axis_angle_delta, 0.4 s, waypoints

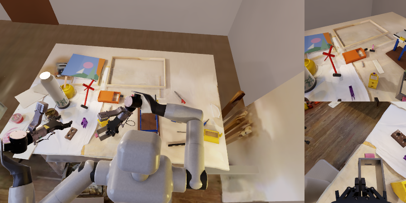R 249 219 169, -40 57 -72, 82 57 0, 5. L 261 441 267, 76 -29 -58, -37 -93 -3, 71. Camera -195 -36 1152, 57 1 -82, 6 -100 3

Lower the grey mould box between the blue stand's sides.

right position: 5.8 -12.4 5.6; rotation: 0.04 0.01 -1.00 15.1; gripper: 0.0
